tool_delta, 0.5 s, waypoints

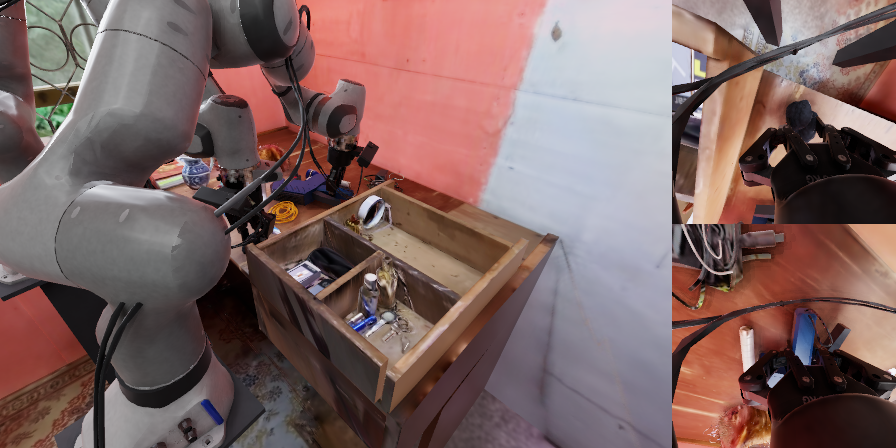R -5 516 918, -14 99 4, -30 0 -95, 34. L -203 504 653, 1 100 -1, -90 1 43, 45. Camera 538, 0 57 82, 100 -1 0

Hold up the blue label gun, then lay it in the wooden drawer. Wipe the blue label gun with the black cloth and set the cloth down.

R492505417500500501466 L462557341499499503460
